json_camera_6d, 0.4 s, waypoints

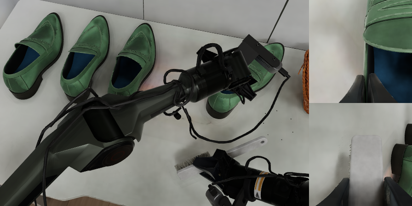R 109 148 710, -74 -12 66, -42 -69 -59, 31. L 176 -70 782, 16 -4 99, 73 68 -10, 4. Camera 763, 0 -48 -88
{"right": {"position": [0.109, 0.148, 0.710], "rotation": [-0.525, 0.717, -0.458, -0.419, -0.686, -0.594], "gripper": 0.031}, "left": {"position": [0.176, -0.070, 0.782], "rotation": [0.666, -0.733, -0.138, 0.728, 0.679, -0.096], "gripper": 0.004}}

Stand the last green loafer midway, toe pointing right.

{"right": {"position": [0.108, 0.148, 0.710], "rotation": [-0.525, 0.718, -0.457, -0.420, -0.685, -0.595], "gripper": 0.000}, "left": {"position": [0.120, -0.067, 0.758], "rotation": [0.847, -0.460, -0.265, 0.403, 0.882, -0.244], "gripper": 0.000}}
